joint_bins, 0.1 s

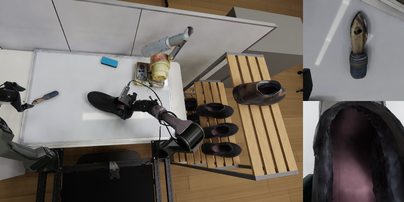R joints 35 88 -42 40 23 -62, 251 -67 129, 24 49 -84, 89 -46 -1, 75. L joints 35 104 -63 -26 58 -69, 310 422 106, 18 -33 -92, 89 46 1, 95. Camera 2 7 1057, 27 -25 -93, -9 -97 24

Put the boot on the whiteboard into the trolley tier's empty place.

128 127 127 127 130 130 87 128 128 128 128 128 128 239
